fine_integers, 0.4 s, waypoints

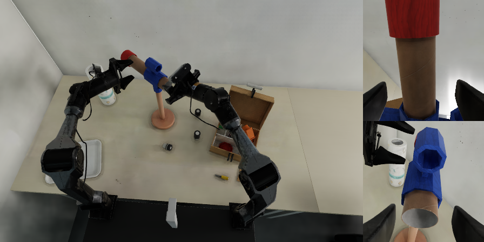R 410 25 400, 59 68 -43, 79 -60 11, 59. L 487 206 365, 75 -64 -20, 17 -11 98, 73. Camera -97 -41 1021, 48 2 -88, 6 -100 1
41009,2523,39982,-20931,-11253,-13917,5932,48705,20638,36492,16397,7797,6045,7305

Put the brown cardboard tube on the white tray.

42347,4638,42732,-20028,-9980,-14630,5996,48711,20639,36488,16418,7779,6063,7416
